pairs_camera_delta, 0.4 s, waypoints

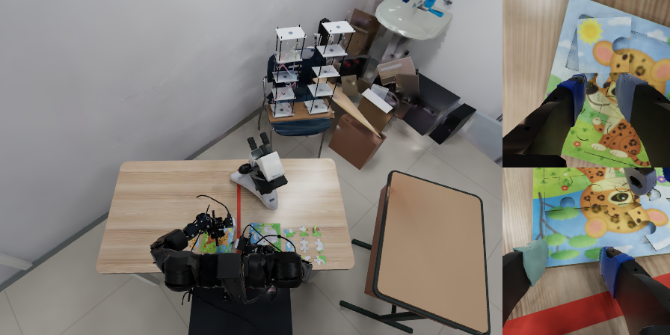R -97 381 1301, -84 4 54, 27 -83 48, 40. L -136 306 1328, 31 41 86, 17 86 -47, 22. Camera 1329, 1 -51 -86

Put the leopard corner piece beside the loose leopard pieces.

R: position x=+18 y=+21 z=+13 rotation rx=-1.7 ry=+4.2 rz=-3.4 grip=+1 | L: position x=-2 y=+8 z=+2 rotation rx=-1.0 ry=+1.0 rz=-0.5 grip=-1
